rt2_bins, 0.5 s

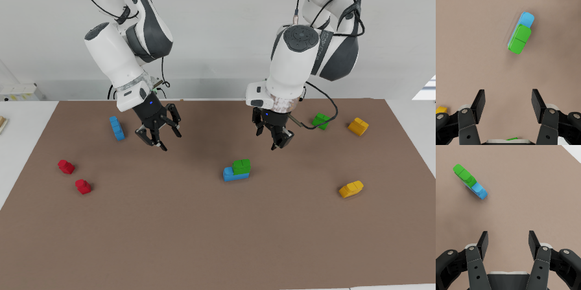R 556 -146 212, 30 41 -86, 78 -63 -3, 62. L 552 153 208, -2 0 -100, -83 -56 1, 66. Camera 989 -29 791, -59 4 -81, 3 100 2

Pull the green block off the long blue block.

0 131 154 99 142 116 161 76 130 97 99 127 127 90 64
